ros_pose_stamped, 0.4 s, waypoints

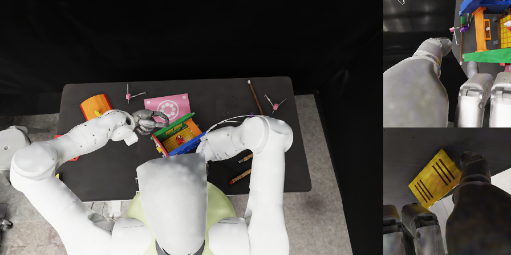R 235 -53 30, -9 -2 -100, 39 -92 -1, 86, tips -54 -43 203, -51 -142 202, -20 -74 103, 1 -77 96, 20 -84 87. L 440 59 186, -28 -90 -32, 64 7 -76, 35, tips -47 71 200, -44 114 200, -20 74 102, 0 76 96, 18 82 86. Camera 58 -20 1217, 33 -2 -94, -3 -100 1
right_pose: {position: {x: 0.2351, y: -0.0533, z: 0.0297}, orientation: {x: 0.979, y: 0.199, z: -0.047, w: 0.003}}
right_gripper: {position: 0.0860}
right_thumb: {thumb_x: -0.0535, thumb_y: -0.0435, thumb_z: 0.2028}
right_index: {index_x: -0.0511, index_y: -0.1420, index_z: 0.2015}
right_middle: {middle_x: -0.0198, middle_y: -0.0742, middle_z: 0.1027}
right_ring: {ring_x: 0.0009, ring_y: -0.0771, ring_z: 0.0963}
right_little: {little_x: 0.0202, little_y: -0.0841, little_z: 0.0868}
left_pose: {position: {x: 0.4396, y: 0.0588, z: 0.1861}, orientation: {x: 0.368, y: 0.725, z: -0.574, w: 0.097}}
left_gripper: {position: 0.0346}
left_thumb: {thumb_x: -0.0467, thumb_y: 0.0709, thumb_z: 0.2001}
left_index: {index_x: -0.0442, index_y: 0.1141, index_z: 0.2000}
left_middle: {middle_x: -0.0197, middle_y: 0.0738, middle_z: 0.1016}
left_ring: {ring_x: 0.0002, ring_y: 0.0757, ring_z: 0.0963}
left_little: {little_x: 0.0176, little_y: 0.0818, little_z: 0.0861}

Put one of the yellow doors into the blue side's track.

right_pose: {position: {x: 0.2346, y: -0.0540, z: 0.0201}, orientation: {x: 0.979, y: 0.200, z: -0.046, w: 0.002}}
right_gripper: {position: 0.0878}
right_thumb: {thumb_x: -0.0533, thumb_y: -0.0440, thumb_z: 0.2029}
right_index: {index_x: -0.0508, index_y: -0.1413, index_z: 0.2016}
right_middle: {middle_x: -0.0197, middle_y: -0.0741, middle_z: 0.1028}
left_pose: {position: {x: 0.4394, y: 0.0588, z: 0.1860}, orientation: {x: 0.368, y: 0.725, z: -0.575, w: 0.096}}
left_gripper: {position: 0.0359}
left_thumb: {thumb_x: -0.0467, thumb_y: 0.0713, thumb_z: 0.2000}
left_index: {index_x: -0.0439, index_y: 0.1134, index_z: 0.1998}
left_middle: {middle_x: -0.0196, middle_y: 0.0737, middle_z: 0.1016}
